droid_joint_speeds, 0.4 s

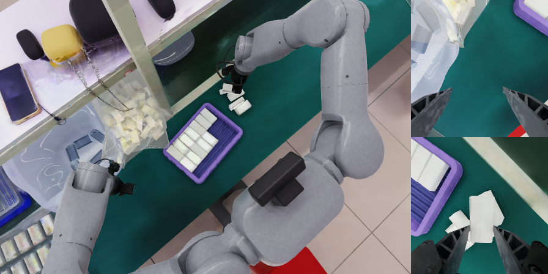R joints 25 -58 -80 -91 105 22 19, 390 -263 78, 0 14 -99, 69 -71 -10, 34. L joints -33 -29 64 -103 -66 49 -26, 348 333 132, 0 0 -100, -77 -63 0, 81. Camera 120 124 1089, 18 -15 -97, -64 -77 0

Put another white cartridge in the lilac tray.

[0.01, -0.09, 0.10, -0.41, 0.99, -0.16, -0.33, 0.72, 0.00, 0.00, 0.00, 0.00, 0.00, 0.00, 0.00, 0.00]
